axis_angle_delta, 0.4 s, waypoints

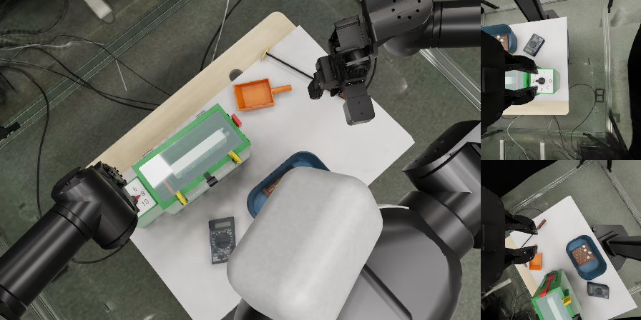R 277 -328 268, -1 1 -100, 50 87 1, 30. L 400 179 211, 0 1 -100, 100 -5 0, 33. Camera 153 42 1222, 14 -12 -98, -66 -75 0

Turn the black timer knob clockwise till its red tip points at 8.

right position: 0.0 0.0 0.0; gripper: 3.0
left position: 0.3 -0.1 4.1; rotation: -0.47 -0.87 -0.15 0.5; gripper: 3.4
